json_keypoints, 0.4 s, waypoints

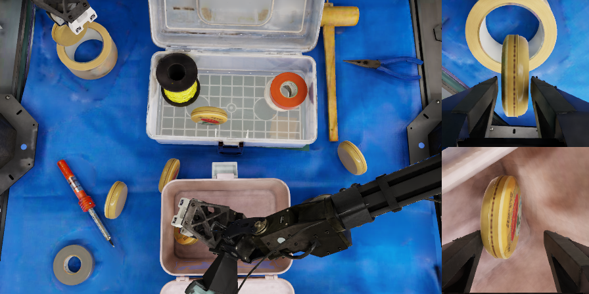R -148 50 63, 11 55 -83, 33 77 55, 47. L 203 278 155, -3 2 -100, -66 -75 0, 21. Camera -164 5 794, 21 0 -98, 1 -100 0
{"right": {"points": [-161.3, -16.3, 162.2, -159.4, 24.3, 44.4, -137.4, 75.5, 81.5]}, "left": {"points": [206.2, 274.7, 274.4, 189.4, 262.4, 154.5, 216.3, 292.8, 154.5]}}

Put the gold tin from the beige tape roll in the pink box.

{"right": {"points": [-158.0, -17.2, 158.9, -157.3, 19.4, 38.6, -132.7, 77.0, 79.5]}, "left": {"points": [202.8, 270.2, 291.3, 194.6, 264.0, 171.3, 208.9, 278.0, 171.3]}}
